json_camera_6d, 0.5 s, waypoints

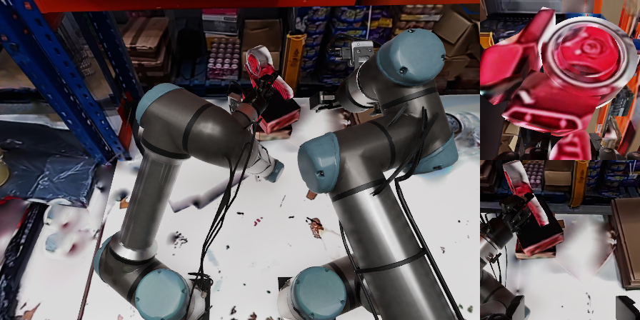R 230 -125 697, 0 4 100, 100 -4 0, 87. L 121 -281 1035, 54 -71 45, -3 -55 -83, 39. Camera 950, -1 -54 -84
{"right": {"position": [0.230, -0.125, 0.697], "rotation": [-0.041, -0.998, 0.045, 0.999, -0.041, 0.003], "gripper": 0.087}, "left": {"position": [0.121, -0.281, 1.035], "rotation": [-0.841, -0.439, 0.316, -0.026, -0.550, -0.835], "gripper": 0.039}}

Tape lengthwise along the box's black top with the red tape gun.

{"right": {"position": [0.230, -0.125, 0.697], "rotation": [-0.041, -0.998, 0.045, 0.999, -0.041, 0.003], "gripper": 0.087}, "left": {"position": [0.143, -0.251, 1.016], "rotation": [-0.839, -0.439, 0.321, -0.026, -0.557, -0.830], "gripper": 0.000}}
